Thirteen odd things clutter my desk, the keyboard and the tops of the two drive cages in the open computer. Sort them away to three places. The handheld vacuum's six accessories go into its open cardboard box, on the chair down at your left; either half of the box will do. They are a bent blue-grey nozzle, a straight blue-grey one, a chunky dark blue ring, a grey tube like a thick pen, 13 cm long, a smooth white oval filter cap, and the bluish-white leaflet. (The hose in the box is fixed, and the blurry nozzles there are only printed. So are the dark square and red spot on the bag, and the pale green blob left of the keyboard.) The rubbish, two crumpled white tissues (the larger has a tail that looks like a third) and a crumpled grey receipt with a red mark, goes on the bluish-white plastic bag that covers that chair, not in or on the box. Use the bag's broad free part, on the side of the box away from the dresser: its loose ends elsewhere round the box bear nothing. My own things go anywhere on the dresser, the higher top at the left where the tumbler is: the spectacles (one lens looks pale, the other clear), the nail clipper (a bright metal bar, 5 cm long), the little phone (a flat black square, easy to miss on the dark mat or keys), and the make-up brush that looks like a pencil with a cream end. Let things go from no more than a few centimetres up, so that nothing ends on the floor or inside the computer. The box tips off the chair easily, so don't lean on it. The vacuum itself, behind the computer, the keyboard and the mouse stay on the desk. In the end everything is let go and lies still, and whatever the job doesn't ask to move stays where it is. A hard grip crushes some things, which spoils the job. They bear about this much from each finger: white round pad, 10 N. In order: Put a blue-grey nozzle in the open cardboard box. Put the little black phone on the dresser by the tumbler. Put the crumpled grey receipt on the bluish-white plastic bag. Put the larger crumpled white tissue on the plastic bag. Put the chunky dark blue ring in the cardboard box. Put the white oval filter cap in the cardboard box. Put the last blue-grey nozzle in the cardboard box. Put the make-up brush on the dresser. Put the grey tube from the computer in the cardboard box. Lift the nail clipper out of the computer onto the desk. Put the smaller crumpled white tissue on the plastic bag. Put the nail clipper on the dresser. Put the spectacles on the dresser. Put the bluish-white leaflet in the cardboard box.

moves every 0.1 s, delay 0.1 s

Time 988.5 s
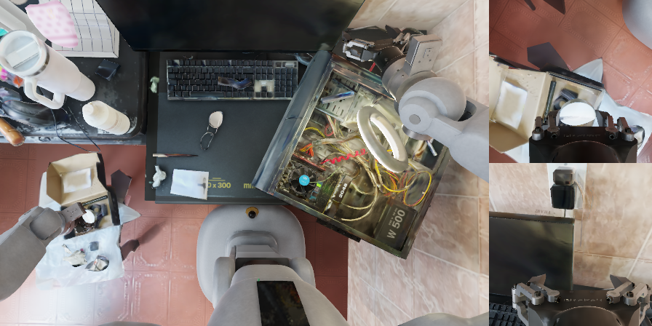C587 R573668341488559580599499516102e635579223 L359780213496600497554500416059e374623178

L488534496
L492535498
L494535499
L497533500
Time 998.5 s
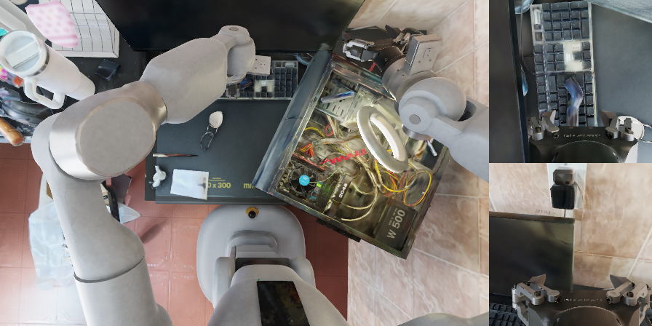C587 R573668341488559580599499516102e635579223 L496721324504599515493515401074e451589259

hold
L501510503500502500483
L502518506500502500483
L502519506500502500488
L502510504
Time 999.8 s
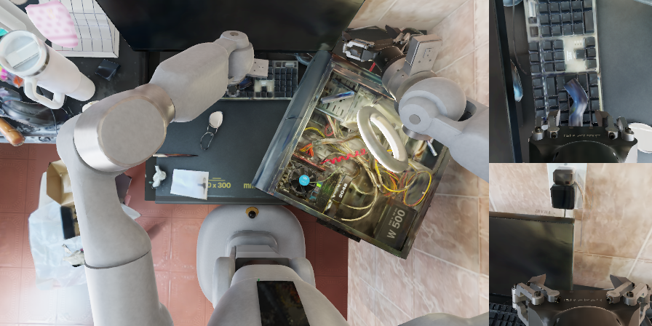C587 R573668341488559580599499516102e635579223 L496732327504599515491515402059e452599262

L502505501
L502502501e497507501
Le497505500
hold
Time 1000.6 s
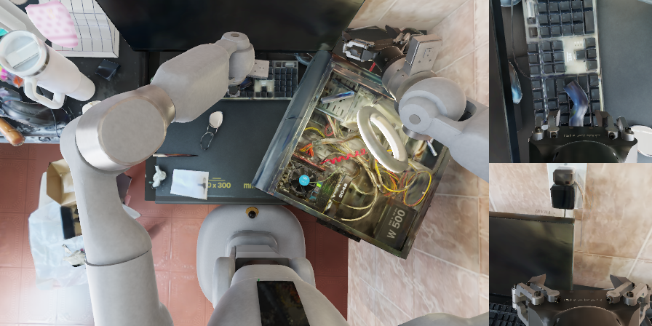C587 R573668341488559580599499516102e635579223 L497734327504599515490515402059e452601262

L500500500500500500460
L500500500500500500460
L500500500500500500463
L500500500500500500463
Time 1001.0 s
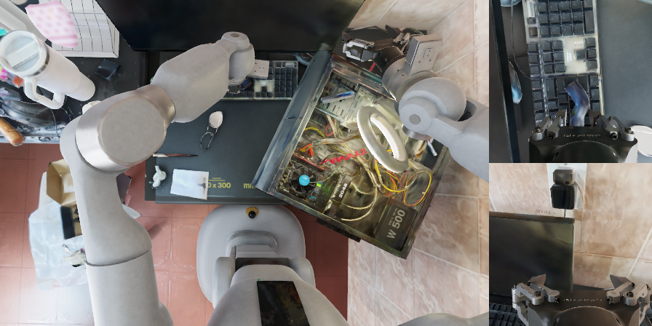C587 R573668341488559580599499516102e635579223 L497734327504599515490515402037e452601262

L500500500500500500463
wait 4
L496478495
L492456490
L484462485
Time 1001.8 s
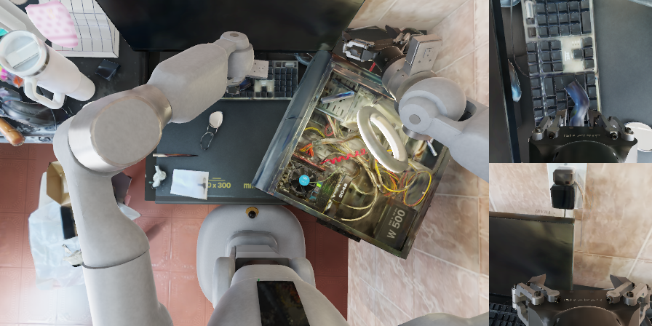C587 R573668341488559580599499516102e635579223 L496728326504599515490515402037e449598261

L479485476500499500490
L473502468
L474502471499498500490
L474502474
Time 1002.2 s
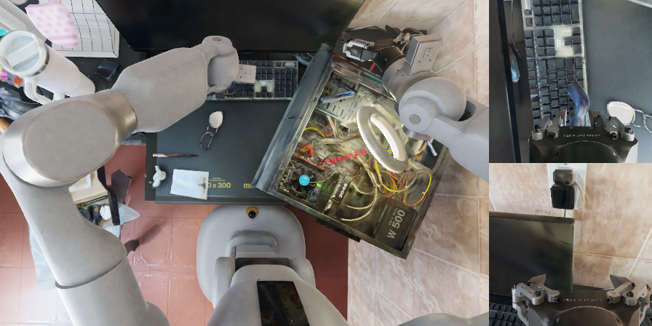C587 R573668341488559580599499516102e635579223 L487721318504599516492516402037e439588256

L474502473499499500490e486482489
L473501473499499500490e490479489
L473500474500499500490
L473502473500498500490
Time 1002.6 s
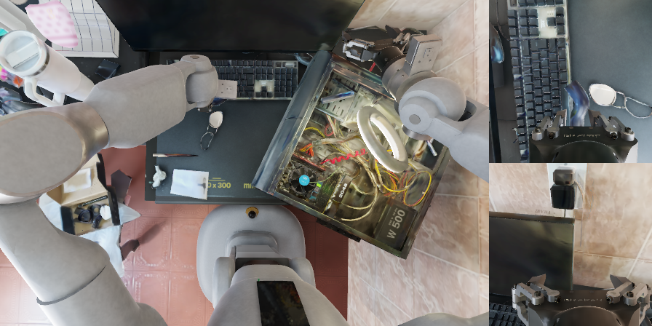C587 R573668341488559580599499516102e635579223 L476722309504599516495516401037e432582252

L474502472
L474501473499499500490e490484488
L474501474499498500490e494483488
L473501475
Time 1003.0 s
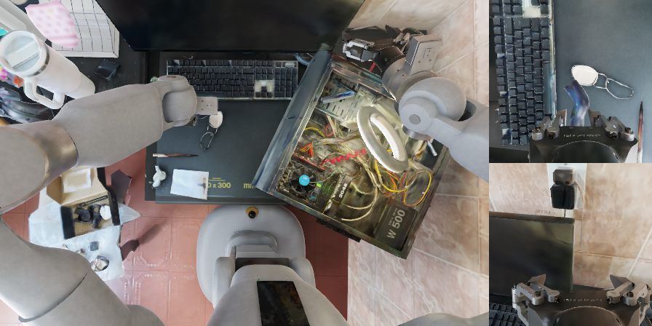C587 R573668341488559580599499516102e635579223 L465722299503599516497516401037e424578246

L474502473500498500490
L474502473
L475501473e489488486
L475501474499498499490e492487486
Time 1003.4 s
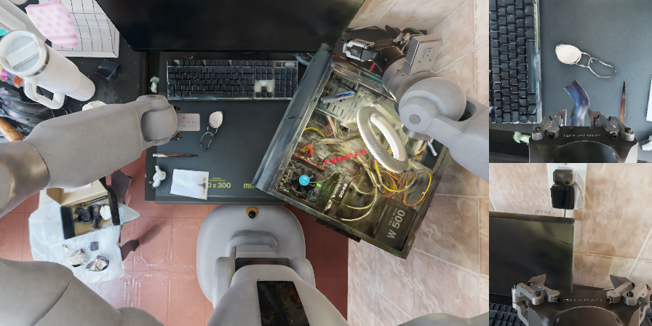C587 R573668341488559580599499516102e635579223 L454723290502599517499517401037e417574240

L474500474
L474501474499498500490
L475501474
L475501475500498500490
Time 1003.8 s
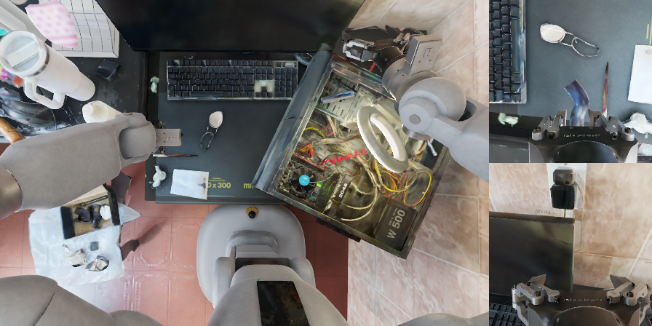C587 R573668341488559580599499516102e635579223 L443723280502599516502516401037e412570234

L474502474
L475502474500498499490
L475502475
L475503476
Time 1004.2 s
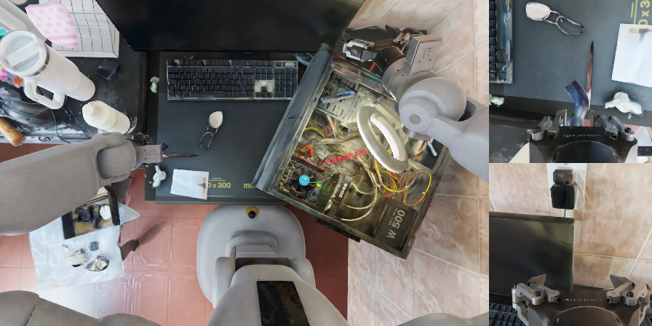C587 R573668341488559580599499516102e635579223 L432724271502599517504517402037e406569226

L475504476500498500490
L474505476
L475506476500498499490
L474507477
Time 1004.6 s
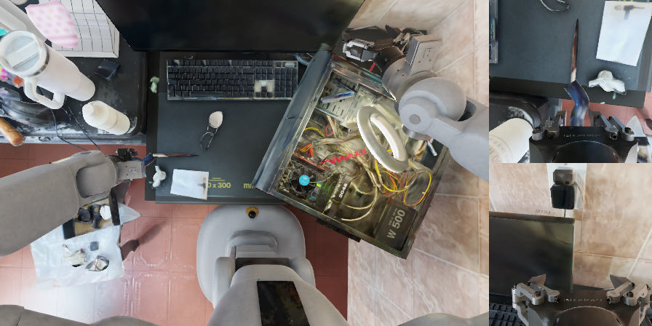C587 R573668341488559580599499516102e635579223 L421725262501598517506517402037e401568219

L474507477500498500490
L474508478500497500490
L474509478
L473511479500498499490
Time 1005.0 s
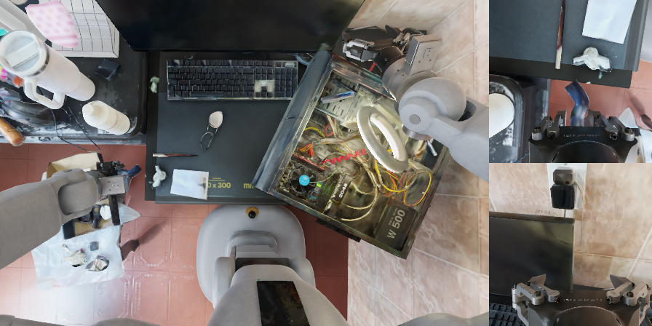C587 R573668341488559580599499516102e635579223 L410729253501598518508517402037e397568214

L472511481500497500490
L472512481
L473512482500498500490
L472514482
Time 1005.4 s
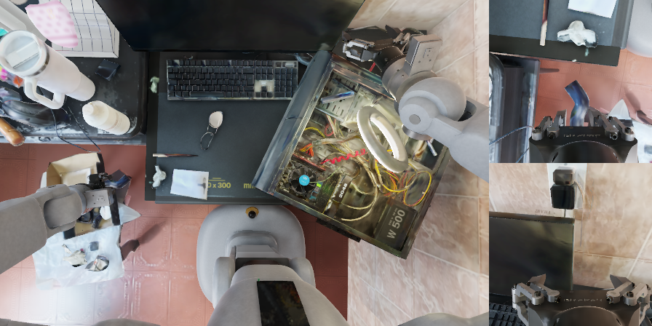C587 R573668341488559580599499516102e635579223 L399733245501598518511517402037e394570211

L472515483500498500490
L472517483500497500490
L472518483
L472519484500498500490
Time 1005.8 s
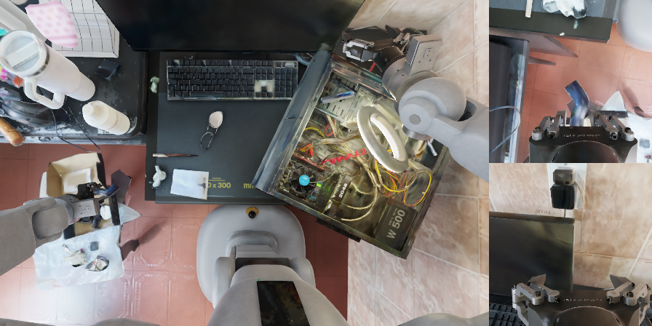C587 R573668341488559580599499516102e635579223 L389740238501598518513518402037e391575210

L472519485500497500490
L472520486
L473521486501498501490
L473522487501497501490
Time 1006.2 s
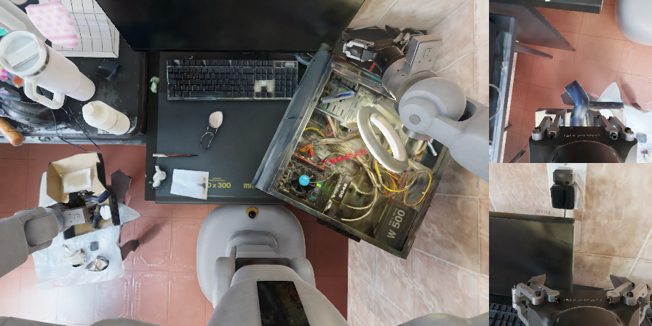C587 R573668341488559580599499516102e635579223 L378748232501598518516518403037e386583207

L474522487
L474522489500498500490
L474522490
L474523489500498500490
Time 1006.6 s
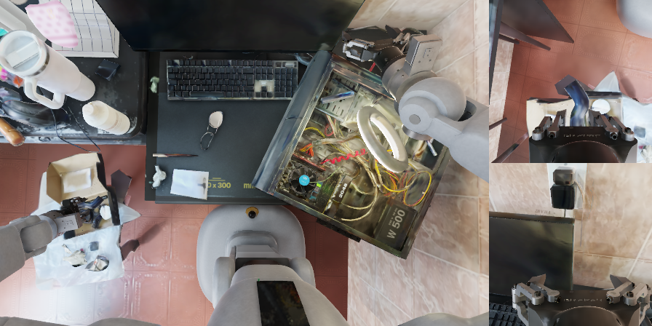C587 R573668341488559580599499516102e635579223 L370756227500598518519518403037e382591204

L473523490
L473523490501498500490
L473522490
L473523490501497501490
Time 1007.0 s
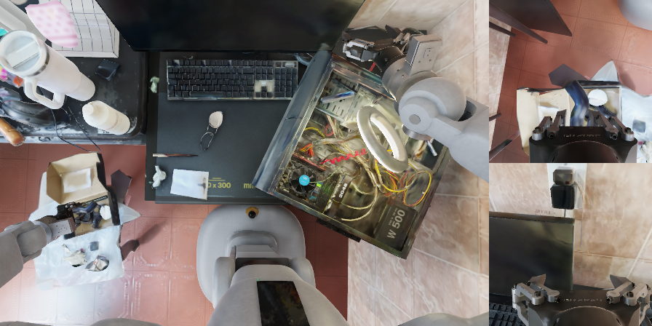C587 R573668341488559580599499516102e635579223 L360765222500598519521518404037e377602196

L474524491501497501490
L477526492
L479527494501497500490
L483529499501497500490
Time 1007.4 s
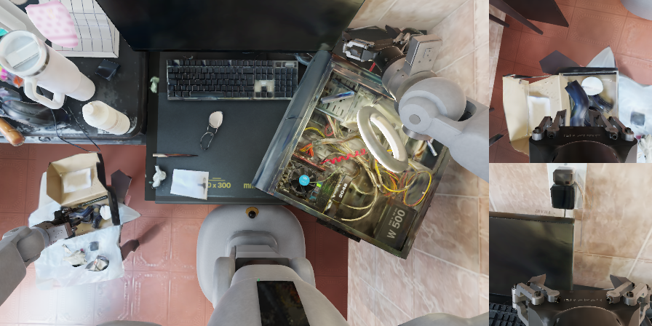C587 R573668341488559580599499516102e635579223 L351777216500598518522518404037e374618178

L485531501
L490532503
L492533501
L496531500
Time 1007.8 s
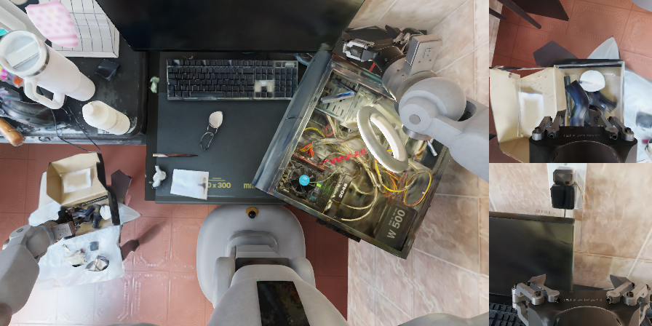C587 R573668341488559580599499516102e635579223 L347791215499598519524518405037e378638165

L497527500
L497521500
L497511500
L498509500
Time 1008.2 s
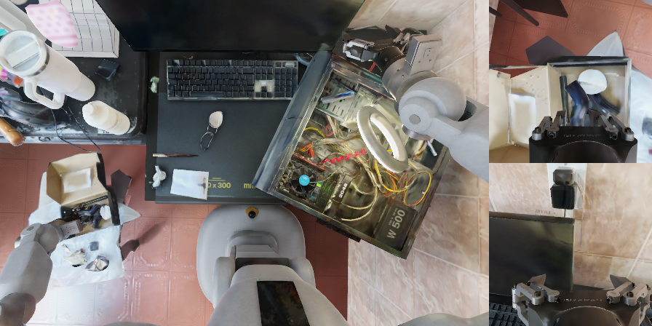C587 R573668341488559580599499516102e635579223 L346800215499598519524519405037e382650164

L499511501
L502512500
L500509499
L499507500
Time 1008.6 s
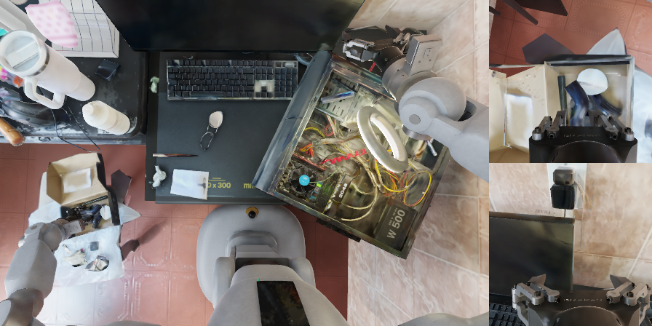C587 R573668341488559580599499516102e635579223 L346804215499598519524519405037e384654165

L501507500
L501506500
L501506501
L500506501
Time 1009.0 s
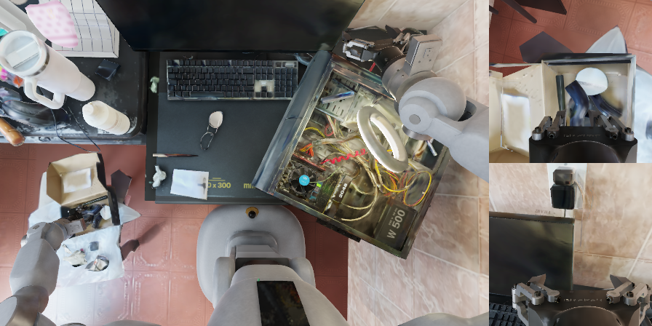C587 R573668341488559580599499516102e635579223 L346807215499598519524518405037e386658166

L501504501
hold
hold
hold
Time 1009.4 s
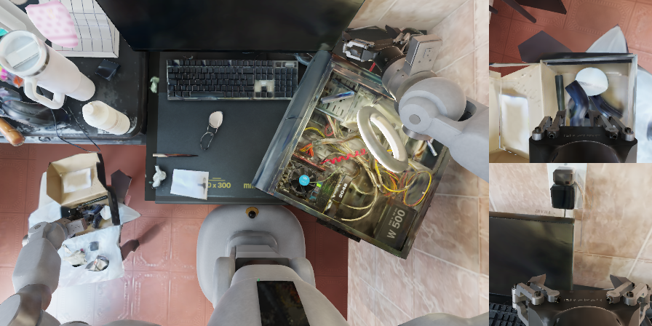C587 R573668341488559580599499516102e635579223 L346808215499598519524518405037e387659167

L501499501501500500516
L501499501501500500516
L500499499500500500514
L498498501500500500505
L499474499
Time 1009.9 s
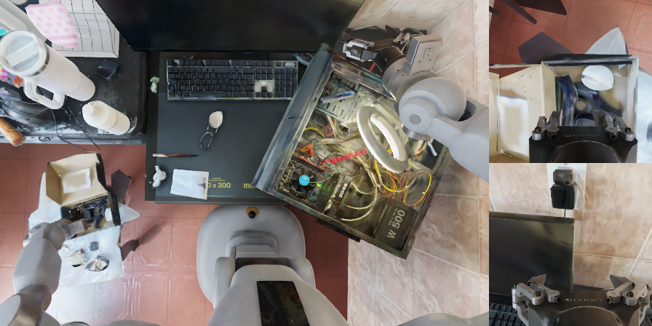C587 R573668341488559580599499516102e635579223 L346808215499598519524519405051e386657166

L500450497
L504439500
L519444505
L531450510499503499500
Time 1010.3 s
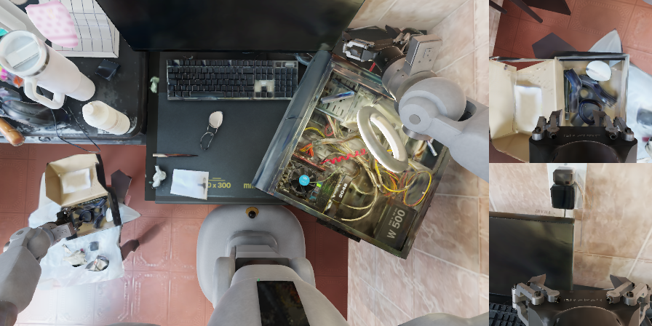C587 R573668341488559580599499516102e635579223 L344789214498598520526519405051e378636167

L537454516497505499500
L548462523497506498500
L548468523496506499500
L549471519496504498500
